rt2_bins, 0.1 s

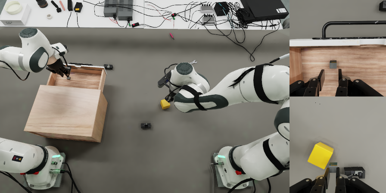R 345 -200 99, 1 -2 -100, 71 -71 2, 16. L 462 449 176, 0 -1 -100, -8 -100 1, 30. Camera -54 -17 1074, 39 -1 -92, 0 -100 1

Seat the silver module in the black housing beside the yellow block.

0 129 119 126 128 128 128 255 128 128 128 128 128 128 166
